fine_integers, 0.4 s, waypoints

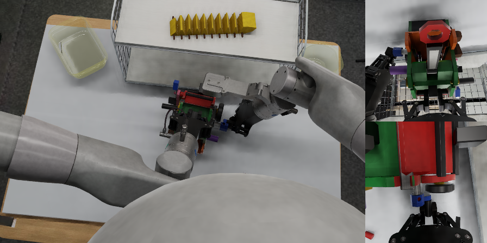R 438 -52 29, 0 37 -93, 99 -13 -5, 11. L 408 43 132, 70 -10 -71, 13 99 -1, 14. Camera 96 34 1021, 32 4 -95, 11 -99 0
43776,-5229,2899,-21399,-18673,-3557,1147,40848,4330,13223,1528,23534,-736,1368

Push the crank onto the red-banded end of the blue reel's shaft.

43917,-5015,2780,-20825,-18166,-2388,0,40838,4334,13229,1523,23534,-738,0
